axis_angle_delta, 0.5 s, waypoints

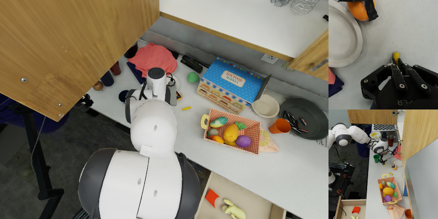R 554 324 207, 0 0 -100, -77 -64 0, 12. Camera 279 62 1053, 31 24 -92, 61 -79 0

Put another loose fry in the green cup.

position: -1.6 0.5 11.1; rotation: 0.89 0.08 0.45 1.0; gripper: 0.0
